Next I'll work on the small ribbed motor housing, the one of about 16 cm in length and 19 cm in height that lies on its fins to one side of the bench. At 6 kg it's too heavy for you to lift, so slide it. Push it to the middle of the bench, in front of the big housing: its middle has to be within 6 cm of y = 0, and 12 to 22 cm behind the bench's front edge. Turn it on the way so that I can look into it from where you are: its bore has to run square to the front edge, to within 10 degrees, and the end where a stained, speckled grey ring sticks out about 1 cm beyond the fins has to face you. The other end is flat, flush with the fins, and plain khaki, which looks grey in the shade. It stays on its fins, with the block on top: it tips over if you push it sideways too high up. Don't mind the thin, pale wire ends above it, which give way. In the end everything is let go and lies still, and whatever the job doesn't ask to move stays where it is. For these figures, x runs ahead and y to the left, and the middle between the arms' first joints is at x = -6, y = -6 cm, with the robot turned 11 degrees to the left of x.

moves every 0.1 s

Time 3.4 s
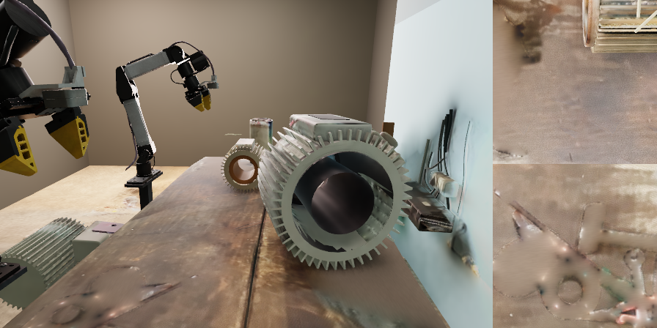C516 R436537362545589495485502401094 L461534583545589493487498401094

L508502496503508500490
L516504491506515500490
L523505487508522500495
L527502486509526498500
L527498485509527496500
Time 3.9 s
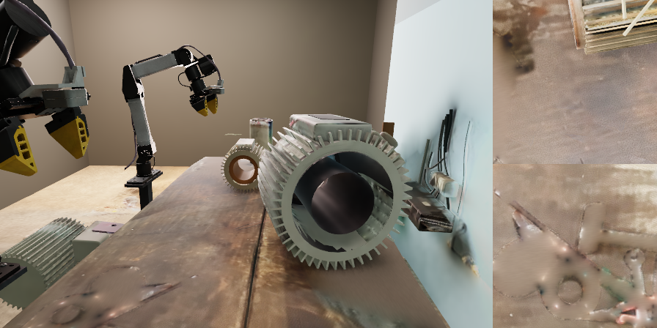C516 R436537362545589495485502401094 L467539579539591490469503405085

L527497483509528495500
L526498481509529495500
L526500480509529495500
L526501479508529495500
L526501478508529495500
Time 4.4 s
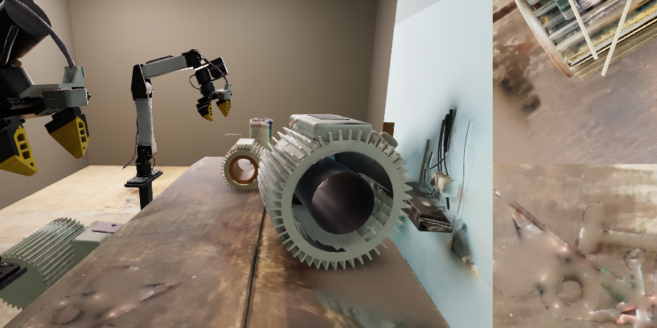C516 R436537362545589495485502401094 L477543573536593487439513422085

L525502478507529494500
L525503476507530494500
L524503475506530495500
L524504474506530495500
L524505474505530495500
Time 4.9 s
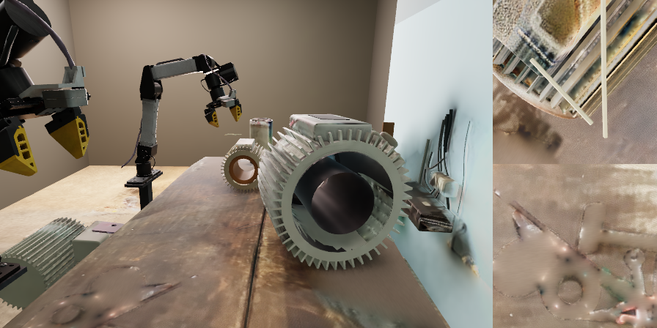C516 R436537362545589495485502401094 L485548566532594484416520449085

L524506473505530495500
L524506473504530495500
L524507473504530495500
L523507475503529496500
L521506478501526497500
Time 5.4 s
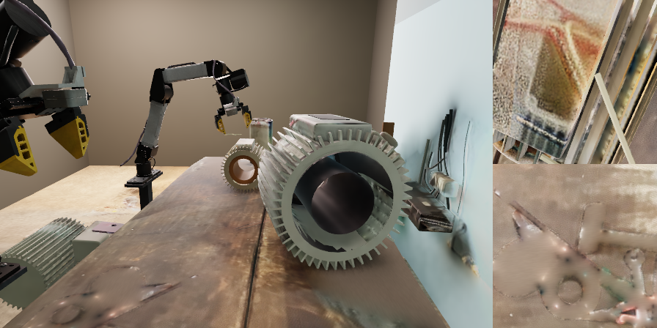C516 R436537362545589495485502401094 L494553558527595481404523482085

L517505482500523498500
L514504485499519499500
L512502487498516499500
L511501489497514499500
L510501490497512499500
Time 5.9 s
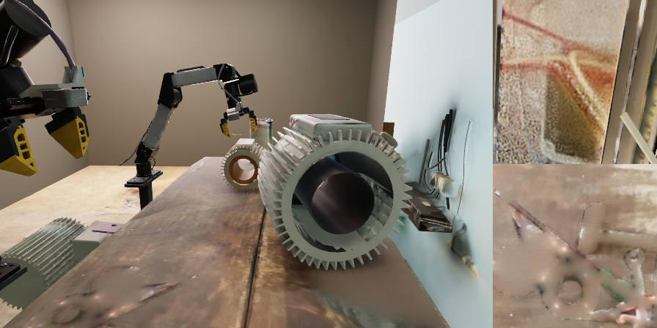C516 R436537362545589495485502401094 L499557555520595478402521501085

L510501492497511499500
L510501492497510499500
L510501493497510499500
L507500493497507499500
L505498495497505499500
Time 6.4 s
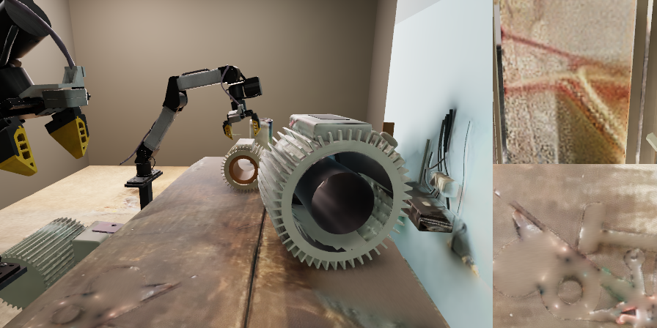C516 R436537362545589495485502401094 L501559554517596476403520510085

L503496496497503499500
L504496496496502498500
L504497496496502498500
L503498496497502499500
L503498498
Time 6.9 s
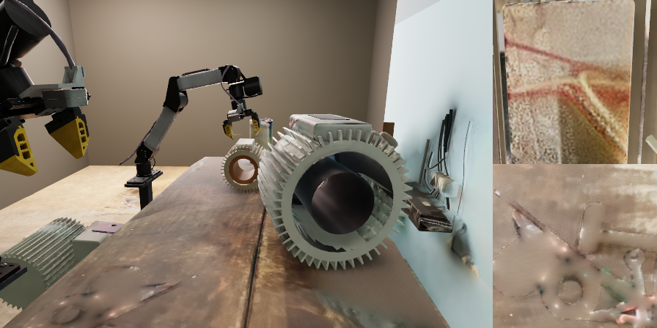C516 R436537362545589495485502401094 L501558553517595474403521512085

L503499498
hold
hold
hold
hold
L501505499499500502500
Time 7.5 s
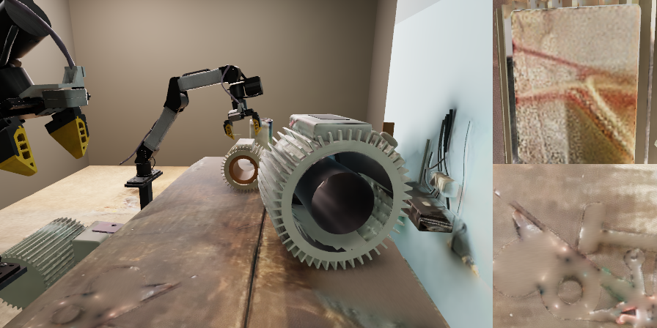C516 R436537362545589495485502401094 L502558553517595472403521512085

L501508498498500503500
L502511497498500504500
L501507497498500503500
L501506497
L501505497498501502500
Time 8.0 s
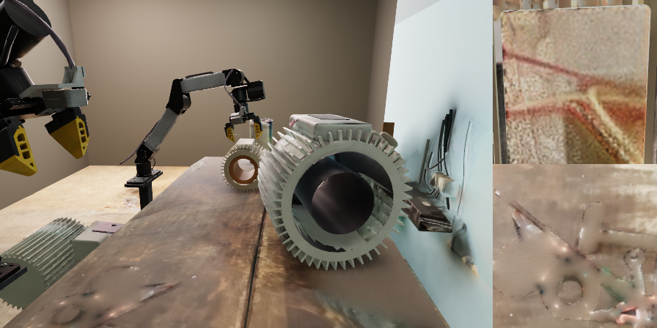C516 R436537362545589495485502401094 L502561552513595470402518512085

L501507497498501503500
L502509496498501503500
L501507497
L501503498
L501503498
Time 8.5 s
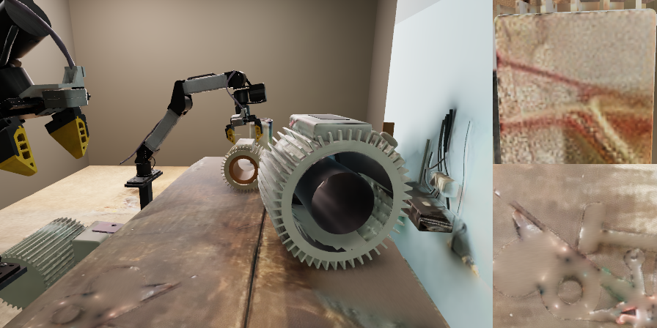C516 R436537362545589495485502401094 L503563551511594468402515512085

L501503499
L501503499
L501503499
L501503499
L500503499
L500503499
L500503499
L500503499
L500503499
L500503499
L500502500
L500503500
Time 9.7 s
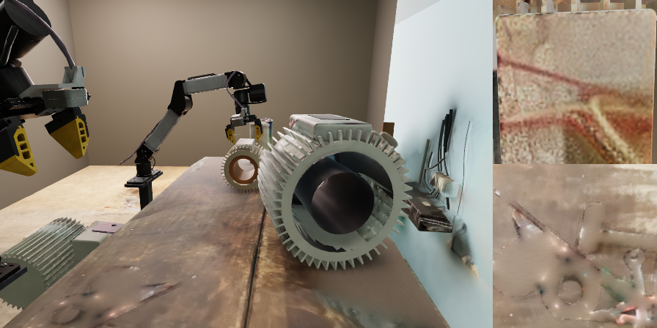C516 R436537362545589495485502401094 L503563551511594468402515512085

L501503500501500501461
L500503500501500501461
L506501500501500498475
L506501500501500498475
L507501500501500498475
L507501503501497499490
L508501505501494499490
L508500506501491500490
L508500507502489501490
L508500509502486502490
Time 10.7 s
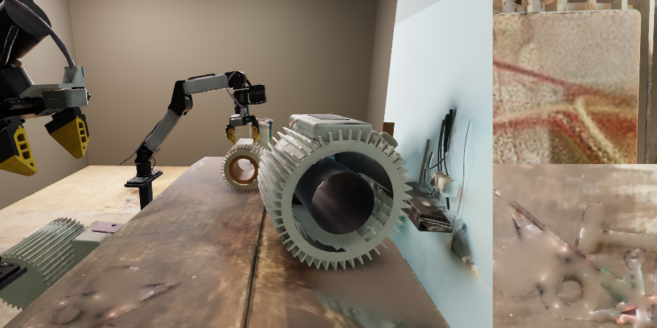C516 R436537362545589495485502401094 L501564551508594468401512512071

L509499511502483502490
L509499511502482502490
L508498511502481502490
L508498511502481501490
L508498511503480501490
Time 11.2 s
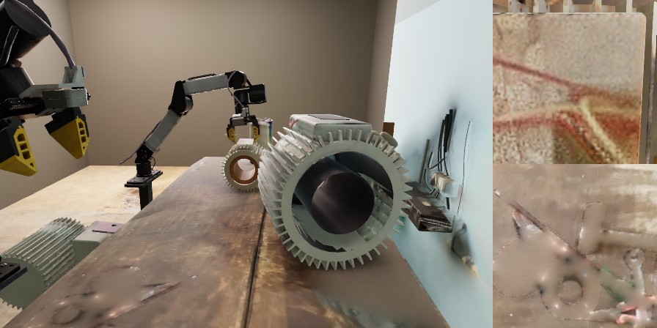C516 R436537362545589495485502401094 L502563551508594467401511506069

L507499512503480501490
L507499512503479501490
L507499512504479500490
L506499512504478500490
L506499512504478500490
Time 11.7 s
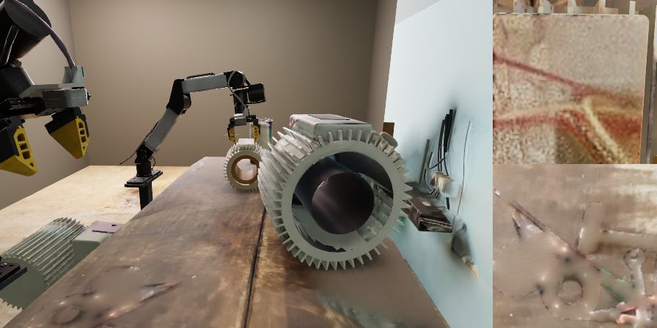C516 R436537362545589495485502401094 L502563551511594467401511495068

L506499512505478500490
L506500512506477500490
L505500513506476500490
L505500514506475500490
L506500515507475501490
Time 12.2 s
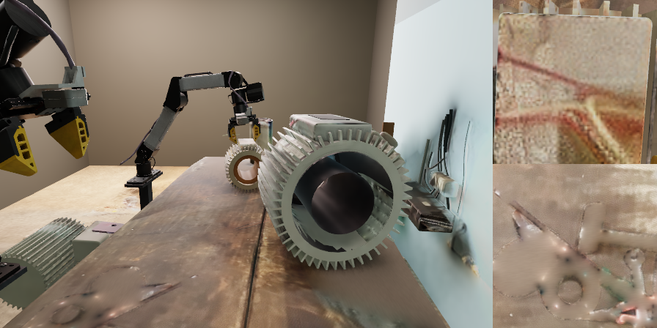C516 R436537362545589495485502401094 L503563551516593467402510482067

L505500515508474501490
L505500516508473500490
L505501516508472500490
L505501516508472500490
L505501517508472500490
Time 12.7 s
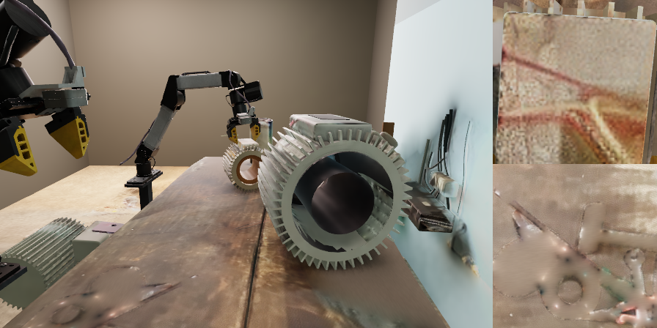C516 R436537362545589495485502401094 L503563551520593470406510468067

L505501517508471500490
L504502514508478500490
L503502511507485500490
L502503508507491499490
L501503505507495499490
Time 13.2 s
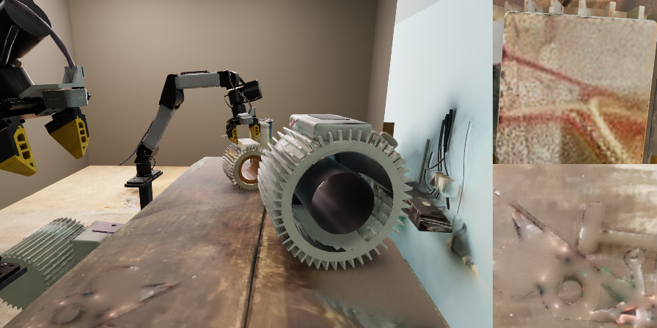C516 R436537362545589495485502401094 L503563551522594473408511461067

L501503503506497498490
L501503503507497499490
L501503504507497499490
L501503503507497499490
L501503503507497499490
L501503504507497499490
L501503504507497499490
L501503504507497499490
L501503504507497499490
L501503504507497499490
L501503504507497499490
L501503503507497499490
L501503504507497499490
L501503504507497499490
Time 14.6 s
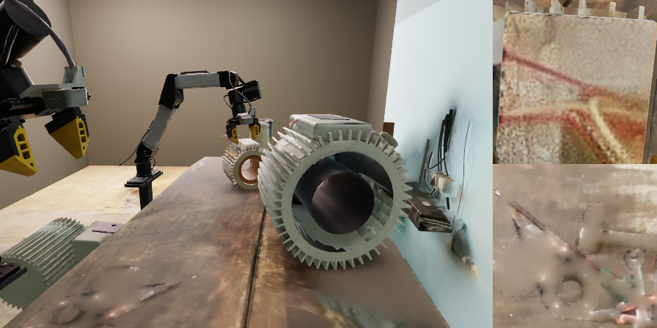C516 R436537362545589495485502401094 L503563551523593473408511461067

L501503503507497499516
L501503504507497499516
L501503504506497499513
L498502505504497501500
L498501506503498501500
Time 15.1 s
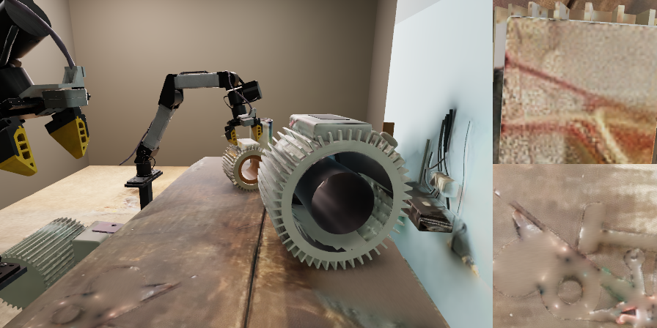C516 R436537362545589495485502401094 L504563551525594477409514461082

L498500505
L499483506496501497500
L500465507489503494500
L498461518482504492500
L497456527475505490500
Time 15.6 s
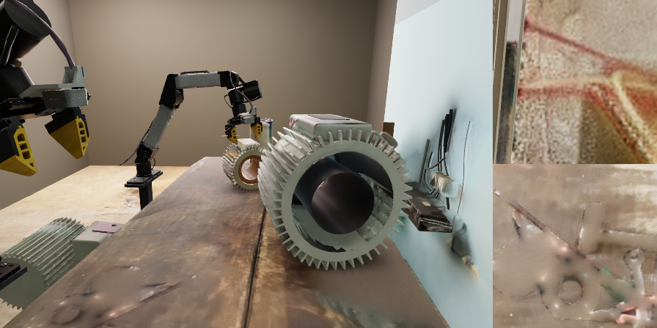C516 R436537362545589495485502401094 L504562556524593472410511458082

L494460518479506490500
L490466518479507490500
L490472522478507488500
L489475518479506490500
L491480517478506489500
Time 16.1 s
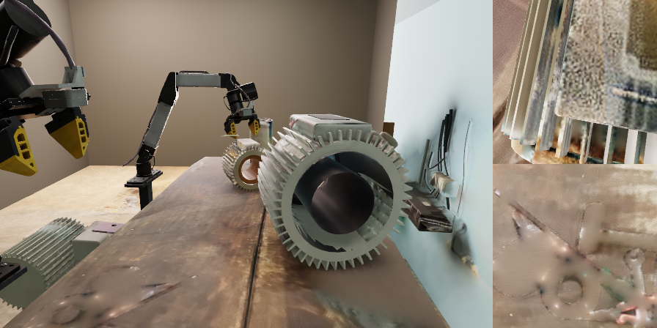C516 R436537362545589495485502401094 L502561571528584454411504454082

L494484516476507487500
L494482508479508488500
L498487512478506487500
L502493512477506486500
L501497509479505489500
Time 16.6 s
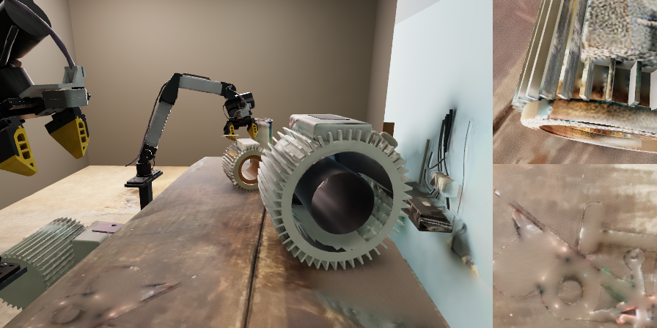C516 R436537362545589495485502401094 L501565580534570437411501454082

L506506510478505489500
L509514508476505489500
L508513505478505490500
L510514501479505490500
L513510496480505488500
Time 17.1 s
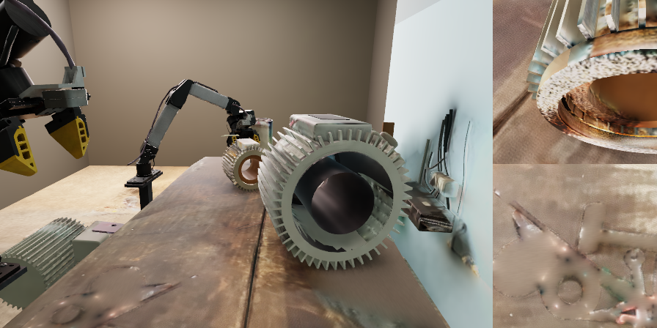C516 R436537362545589495485502401094 L505577585536554424410497456082

L513510494481505488500
L508502495484503491500
L506498495486503492500
L507495495487502491500
L507497496488502492500
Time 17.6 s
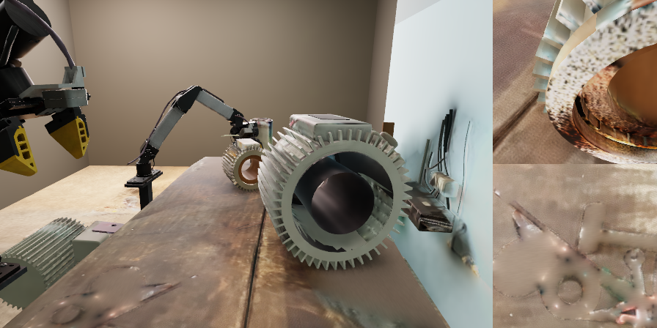C516 R436537362545589495485502401094 L508585583536544418409497458082

L505498496488502494500
L504496495489502494500
L505494496490502493500
L504493496491502493500
L504493496491502493500
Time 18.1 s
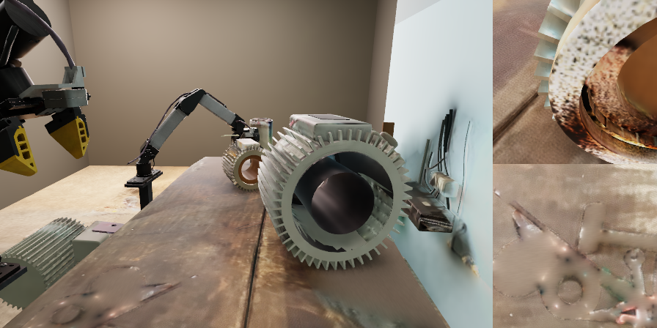C516 R436537362545589495485502401094 L509589583536539415409495459082

L505494496491502493500
L504492497491502494500
L503490498492502494500
L503486498493501494500
L504482499494501493500
